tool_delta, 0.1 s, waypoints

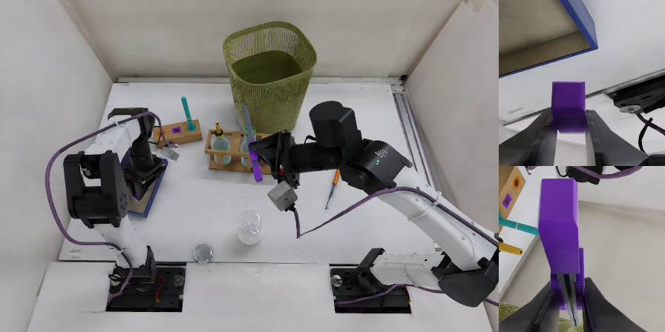R 8 579 370, -91 39 10, -39 -92 9, 14. L -329 847 398, -6 96 -27, 83 -10 -55, 15. Camera 940, -1 87 50, 100 1 0

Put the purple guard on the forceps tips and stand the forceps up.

R595460522523509490486 L513571452471515471485
